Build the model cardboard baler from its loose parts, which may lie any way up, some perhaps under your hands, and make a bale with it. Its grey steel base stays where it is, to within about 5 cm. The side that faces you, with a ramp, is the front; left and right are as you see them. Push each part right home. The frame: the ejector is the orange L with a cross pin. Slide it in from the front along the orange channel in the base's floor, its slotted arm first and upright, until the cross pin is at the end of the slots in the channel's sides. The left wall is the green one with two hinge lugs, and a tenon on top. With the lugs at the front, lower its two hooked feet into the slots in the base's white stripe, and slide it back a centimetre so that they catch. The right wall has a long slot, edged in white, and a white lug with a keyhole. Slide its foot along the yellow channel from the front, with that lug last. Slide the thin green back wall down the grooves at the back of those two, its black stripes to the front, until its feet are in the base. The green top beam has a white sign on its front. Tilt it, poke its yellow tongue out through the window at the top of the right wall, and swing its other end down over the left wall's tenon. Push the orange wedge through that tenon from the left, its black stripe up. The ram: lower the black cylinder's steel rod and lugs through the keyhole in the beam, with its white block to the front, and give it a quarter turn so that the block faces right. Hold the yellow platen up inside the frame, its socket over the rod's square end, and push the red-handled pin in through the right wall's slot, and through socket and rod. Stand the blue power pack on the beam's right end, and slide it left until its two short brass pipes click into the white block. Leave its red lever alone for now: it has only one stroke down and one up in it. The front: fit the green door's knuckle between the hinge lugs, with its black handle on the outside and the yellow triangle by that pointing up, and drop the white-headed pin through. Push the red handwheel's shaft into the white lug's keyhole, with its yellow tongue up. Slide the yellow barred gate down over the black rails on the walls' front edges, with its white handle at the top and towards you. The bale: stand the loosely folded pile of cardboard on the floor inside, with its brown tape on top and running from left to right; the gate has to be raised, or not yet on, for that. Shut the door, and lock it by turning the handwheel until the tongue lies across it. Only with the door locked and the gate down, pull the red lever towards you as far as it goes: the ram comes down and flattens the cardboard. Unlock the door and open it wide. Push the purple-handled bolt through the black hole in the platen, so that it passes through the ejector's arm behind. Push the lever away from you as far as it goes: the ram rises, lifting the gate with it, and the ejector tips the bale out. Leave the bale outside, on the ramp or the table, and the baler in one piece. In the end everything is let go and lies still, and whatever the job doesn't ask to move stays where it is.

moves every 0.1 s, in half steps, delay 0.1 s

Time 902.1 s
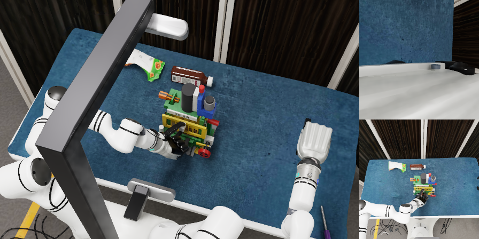C560 R592807410485584552527453584048e565788286 L505837436557499582499600501020e418772418

L498508500
L500508500
L500508500
L500508500
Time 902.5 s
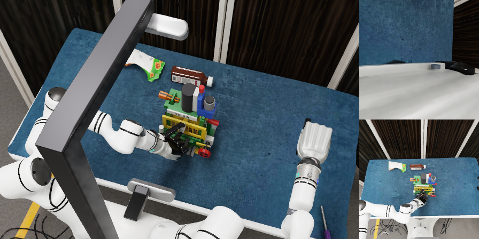C560 R592807410485584552527453584048e565788286 L505838436557499582499600501020e418773417

L498508500
L498508500
L498508500
L500508500
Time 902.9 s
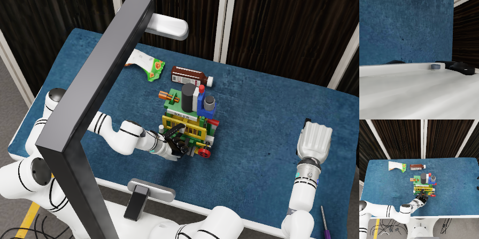C560 R592807410485584552527453584048e565788286 L505840436557499582499600501020e418774417

L500510500
L500500500
hold
L498500500
